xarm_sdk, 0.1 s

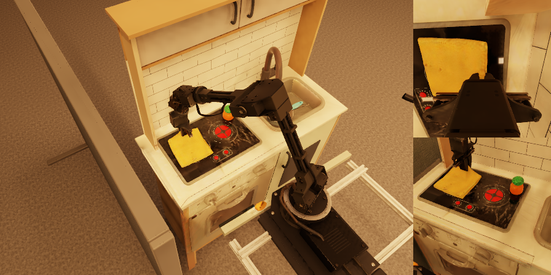R 378 133 99, 2 0 -100, 100 -1 2, 9. Camera -172 385 853, 52 -31 -79, -52 -86 0
arm.set_servo_cartesian([378.0, 133.4, 98.8, 179.0, -0.1, 89.3])
arm.set_gripper_position(135)

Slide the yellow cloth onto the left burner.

arm.set_servo_cartesian([381.9, 129.0, 87.0, 179.1, -0.1, 89.5])
arm.set_gripper_position(0)
